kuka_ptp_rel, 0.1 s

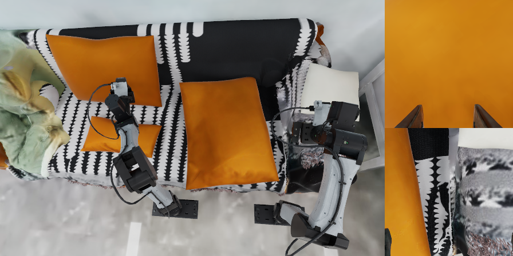R joints -13 78 98 -83 -7 -10, 281 -275 304, 47 1 -88, -2 -100 -3, 98. L joints 30 107 72 25 11 17, 509 482 242, 94 31 -16, 26 -93 -25, 41. Camera -5 21 1067, 35 13 -93, 7 -99 -12

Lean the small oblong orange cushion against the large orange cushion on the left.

L: PTP_REL {A1 -0.59, A2 -2.49, A3 -2.56, A4 -1.07, A5 -1.38, A6 2.45}
L: GRIP(53.1)
